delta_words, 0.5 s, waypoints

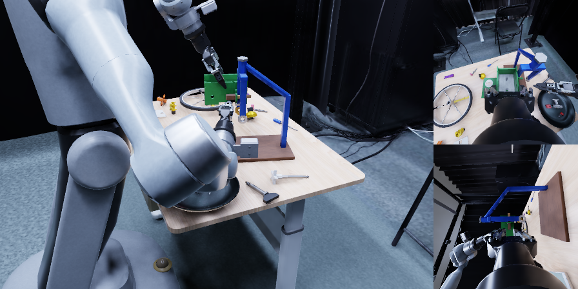R 33 445 1008, 12 -4 99, 0 100 4, 26. L 21 416 1133, 48 88 0, 3 -2 -100, 77. Camera 628, 0 49 87, 100 1 0

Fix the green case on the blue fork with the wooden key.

R right 1 tipaway 0 close 1 L right 1 away 1 tipaway 0 open 11
